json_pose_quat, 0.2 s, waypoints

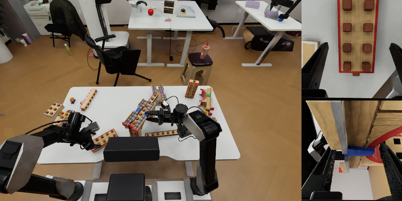R 314 -60 167, 12 99 1, 1 1 -100, 59. L 229 228 71, 26 -41 -87, -85 -53 0, 84. Camera -86 -54 804, 62 -4 -78, -4 -100 1
{"right": {"position": [0.314, -0.060, 0.167], "rotation": [0.708, -0.704, 0.041, -0.045], "gripper": 0.059}, "left": {"position": [0.229, 0.228, 0.071], "rotation": [0.120, 0.847, -0.467, 0.223], "gripper": 0.084}}

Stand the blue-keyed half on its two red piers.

{"right": {"position": [0.316, -0.055, 0.167], "rotation": [0.708, -0.703, 0.043, -0.048], "gripper": 0.058}, "left": {"position": [0.229, 0.228, 0.070]}}
